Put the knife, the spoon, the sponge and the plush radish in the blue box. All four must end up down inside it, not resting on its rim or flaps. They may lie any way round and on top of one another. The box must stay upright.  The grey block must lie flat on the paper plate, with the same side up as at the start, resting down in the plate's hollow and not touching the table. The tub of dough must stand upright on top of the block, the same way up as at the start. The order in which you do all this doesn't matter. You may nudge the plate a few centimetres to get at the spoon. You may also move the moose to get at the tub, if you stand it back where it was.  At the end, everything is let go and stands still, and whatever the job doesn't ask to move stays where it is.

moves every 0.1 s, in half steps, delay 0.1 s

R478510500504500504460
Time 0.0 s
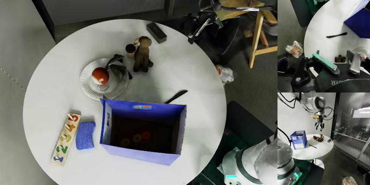C563 R555625366502599486409496459088e613551272

R456522497506500508460
R414544493512502516460
R383560489518504522460
R360574487520506528468
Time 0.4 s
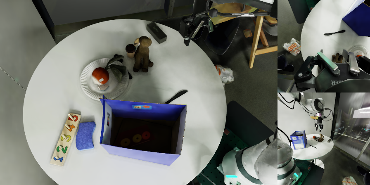C563 R547628366497599490410493457063e613551272

R350582485521506530478
R348584486521506530487
R350586489521506530500
R352590493521504530500
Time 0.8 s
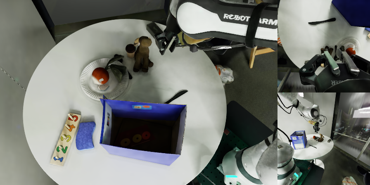C563 R524640365482598502411485456036e610551273

R354592498519504529500
R366598508517504525500
R373602518514502524500
R402594524511502517500
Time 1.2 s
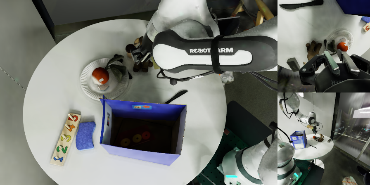C563 R501653364468594513414477454036e603551280

R427584525505500511500
R457552521503500505500
R476522519
R485500514
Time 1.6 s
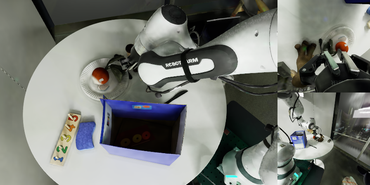C563 R492666366464592516415475454036e593553288

R489490510
R492488506
R496492504
R497496504
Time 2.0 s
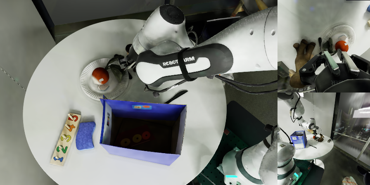C563 R490666367463592516415474454036e592554289

hold
hold
hold
R491520500
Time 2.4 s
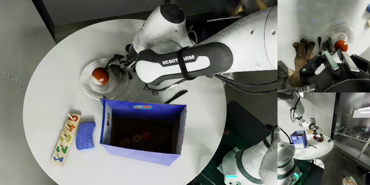C563 R490666367463591516416474453036e591554290

R480540501498502501500
R470562502
R462580503497504499500
R457588508
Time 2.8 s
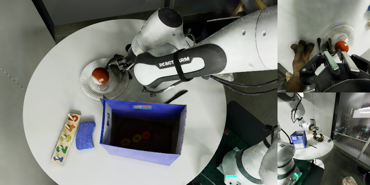C563 R488670367462591516415473454036e589555292

R454590511
R457580512
R459570511
R469546509
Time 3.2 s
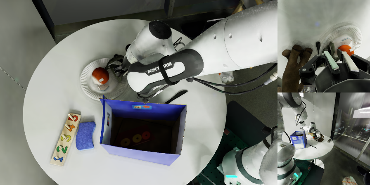C563 R484683369463592516415474454036e581559299

R478524504
R485508501
R490498498
R494498496
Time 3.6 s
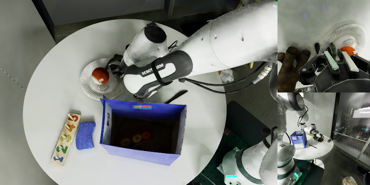C563 R481687370463592516415474454036e577562302

R495500494
R496500496
R497500495
hold
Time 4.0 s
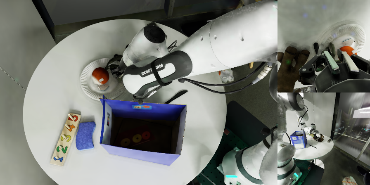C563 R480687369463592516415473454036e577562302

hold
hold
hold
hold
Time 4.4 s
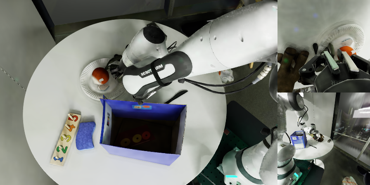C563 R480687369463592516415473455036e577562302

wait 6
R500500500500500500465
R502500499500500500465
R503500501500500500467
R501500502500500500476
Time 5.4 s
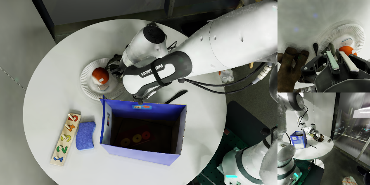C563 R480687369463592516415473455020e577562302

R502500499500500500486
R502500499500500500492
R502478499500500500493
R502454499500500500494
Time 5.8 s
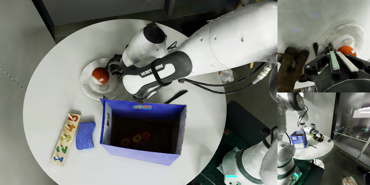C563 R480687369463591516415473455007e577562302

R507410492496504500494
R512370483491508500494
R523338462483516497494
R533320446479524497494
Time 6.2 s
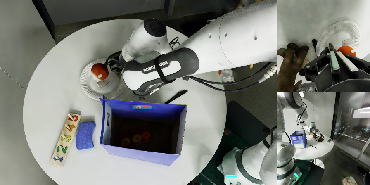C563 R480677370463592516414472458007e581559298

R546320430474530497494
R552326421471534496494
R557336412470538493494
R560344408469540491494
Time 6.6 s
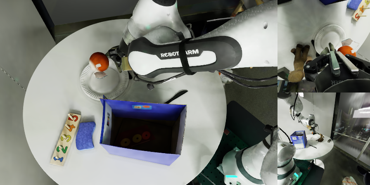C563 R485652361465593509408468476007e595553286

R559352397468540489494
R557358389468540489494
R555370377469538486494
R554378369470536484494
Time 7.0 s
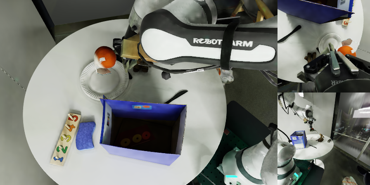C563 R493631348471596501404471500007e607551275

R552394356469534482494
R547404347469532482494
R547424337468532480494
R545438329466530477494
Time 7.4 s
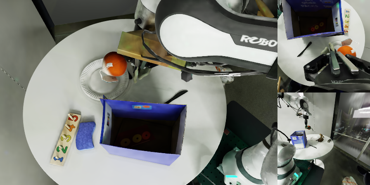C563 R501616328480598492404482522007e615552266

R545462329467530474494
R542480332468530471494
R536494360472526474494
R528502386475522477494
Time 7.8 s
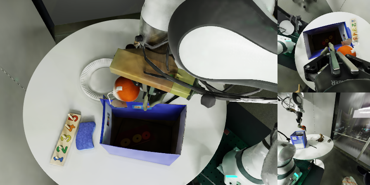C563 R508611304491598480408499538007e619553261

R519502426482514486494
R511500454488508493494
R508496471490504498494
R506494475493502499494
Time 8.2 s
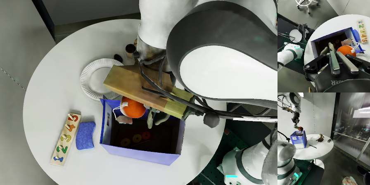C563 R510612295497597475411508545007e620553260

R506492477493500499494
R505492478493500499494
R505492482
R501492488
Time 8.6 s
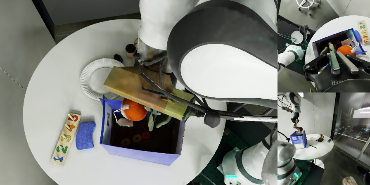C563 R510612293497596473411510545007e620554260

R502494495
hold
hold
R499500503
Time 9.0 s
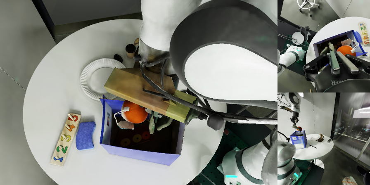C563 R511611292497596472411510545007e620554259

hold
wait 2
R496522497
R494544496
R493580495
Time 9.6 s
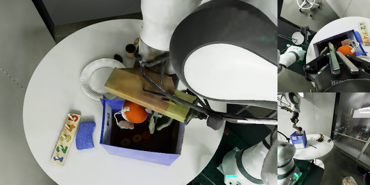C563 R511612292497596472411511545006e620554258

R490608498
R492626502
R493632504
R496632504501498506494
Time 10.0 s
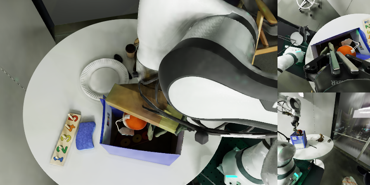C563 R510625291498596471412513546006e619554258

R496630506501496506494
R498628505503496505494
R497628504503496505494
R496628502503496505494
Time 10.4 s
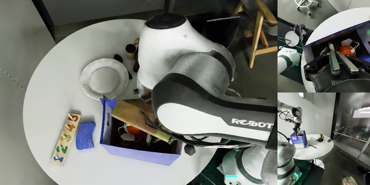C563 R510644291498596471413512547006e618553259

R496630502502494504494
R496628502502494504494
R495626503502494504494
R496608500502494504494
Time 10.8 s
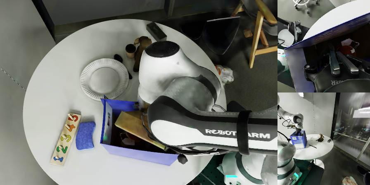C563 R511662291497596471413512548006e613552262

R496590500502494504494
R496556500502494504494
R496532500502494504494
R495516498502492504494
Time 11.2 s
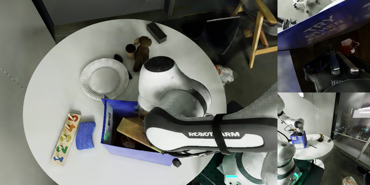C563 R511673291498596471413512548006e607552266

R495510498503492505494
R495510498503492505494
R495510498503494505494
R496510497502494504494
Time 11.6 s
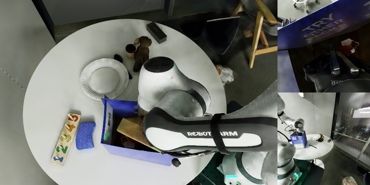C563 R510674292497596471412511547006e607551267

R500508496
R501506497
R503506496
R504506498
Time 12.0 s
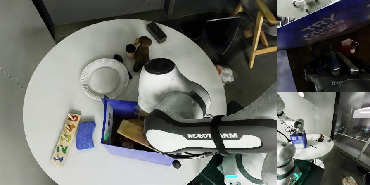C563 R510674292496596472411510545006e607551267

R504506498
R504504498499500498524
R504504498499500498524
R504504498499502498523
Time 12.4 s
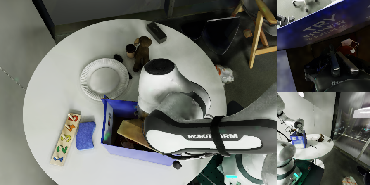C563 R510675291496596472411510545011e607551267

R501500502500502500515
R497494504500502500506
R497492504
R497492504
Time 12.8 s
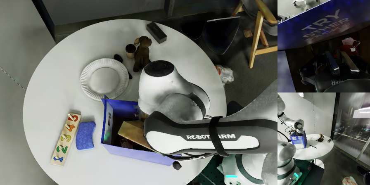C563 R510676291497596472411510545031e606551267

R496492502
R496492502
R498492501
R500494500
R502496499
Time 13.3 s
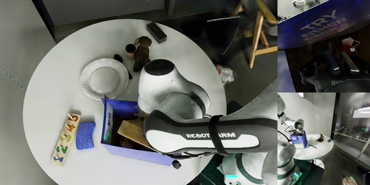C563 R510675291496596472411510545031e606551267

R502496499
R504498498
R504498498
R504498498
R504498498
R504498498
hold
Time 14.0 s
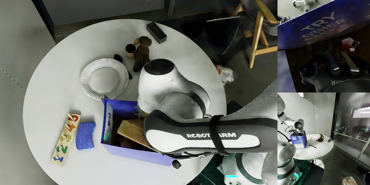C563 R510675291496596472411510545031e606551267

hold
hold
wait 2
R501478502
R501454502
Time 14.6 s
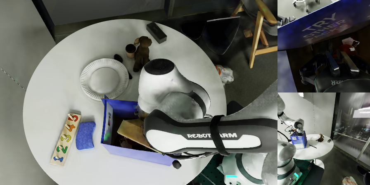C563 R510675291497596471412511546031e607551267

R499414503
R500384504
R501366506
R503358505
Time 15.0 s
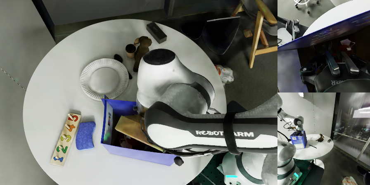C563 R510663291497595470411511545031e612552264

R504362507
R502370508
R496394504503498501500
R487416502504496500500
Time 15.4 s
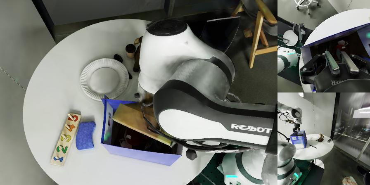C563 R510641290496596471411510545031e619554258

R455442482512488501500
R427458465520480499500
R389478437530470498500
R362492419537462498500
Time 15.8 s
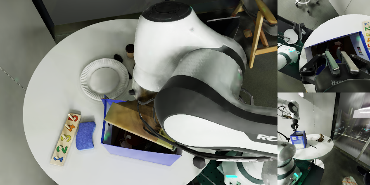C563 R506630287497598478409506540031e619554257

R337520418542458499500
R324544424542458499500
R322580447542460499500
R324606464542460499500
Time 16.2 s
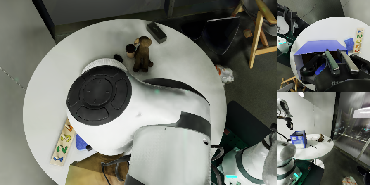C563 R488631275500600505402499522031e607553262

R334630488541464498500
R342646500541466498500
R351656511539472498500
R360664515539474498500
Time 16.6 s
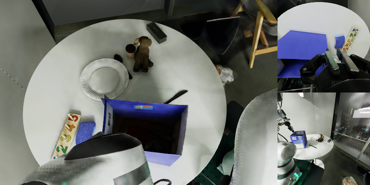C563 R469646277499593536400497504031e585555274

R378666520537478498500
R398664528536482496500
R424638526525488497500
R445614525513492496500
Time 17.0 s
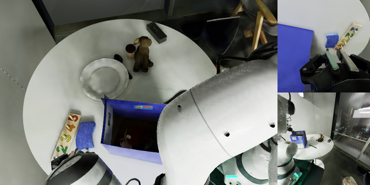C563 R454668284494582557400497494031e563565284

R465574511504494496500
R477542498
R486522485
R491516478496496497500
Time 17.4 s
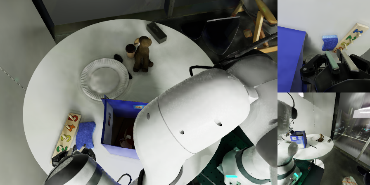C563 R449677289494579562400498493031e555572285

R494518478496494497500
R497522479496494497500
R498524483496496497500
R497520490
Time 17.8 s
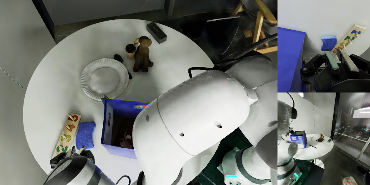C563 R449677287493579561400498492031e554572285

R496514496
R493506499
R493500499
R495498498
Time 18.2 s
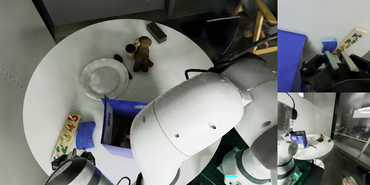C563 R449680286494579561400499492031e553573285

hold
hold
hold
hold
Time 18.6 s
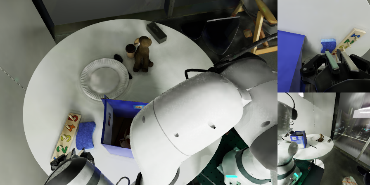C563 R448680286493580560400498491031e553573285

hold
R501514515499500498540
R500528527499500498540
R497546539499502498540
R496560546499502498537
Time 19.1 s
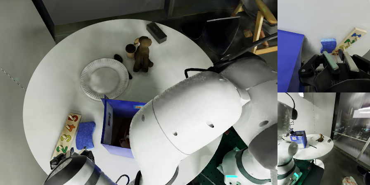C563 R448681288494580560400499491046e552574286

R497568548500502500528
R497572548500502500519
R498564541498502501510
R499556534
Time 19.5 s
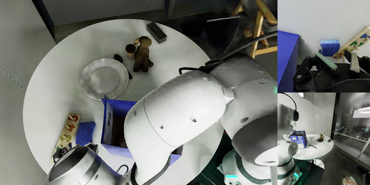C563 R447690295494579561400500490078e550577288

R499536521497504504500
R500520509497506504500
R500508500498506505500
R498502496498506505500
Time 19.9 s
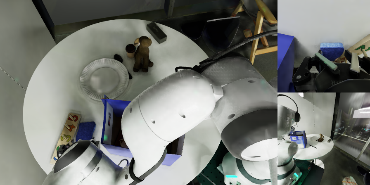C563 R447695299495579561401501490079e548579290

R498502496500504504500
R501502497499504503500
R501502497
R501502497
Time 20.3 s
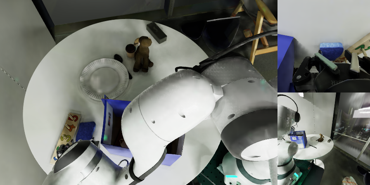C563 R447695299494579561400500491079e548579290

R501502497
hold
hold
hold
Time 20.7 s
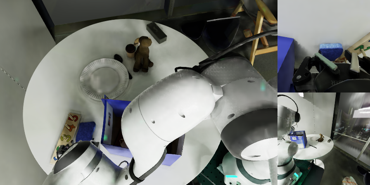C563 R447696298494580560400499492079e548579290

hold
hold
hold
hold
R503498501500500500460
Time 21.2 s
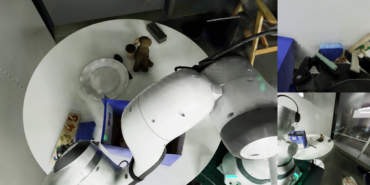C563 R447696299494580560400499492079e548580290

R503498501500500500460
R503500501500500500460
R503500501500500500460
R503500501500500500460
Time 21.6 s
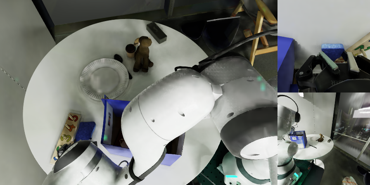C563 R447696299494580560400499492059e548580290

R503500501500500500460
R503474501500500500460
R503450501
R502402495501502497490
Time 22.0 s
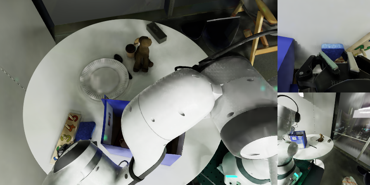C563 R447695299494580560400499492059e548579290

R503362487
R506328477496500491490
R509312469492500488490
R517310471488498486490
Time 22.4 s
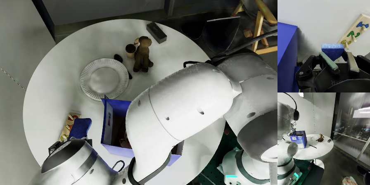C563 R445678297496580560400500494059e553574288

R522312476487496487490
R535320485480494487490
R545326491479492488490
R569334495473494491490
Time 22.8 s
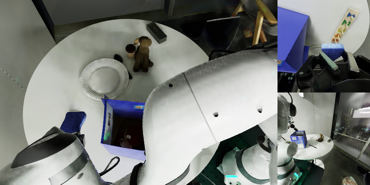C563 R447650293500584555400504493059e562566284

R587340495470496493490
R620364494467502496490
R645384495464508500490
R671420498463516502490
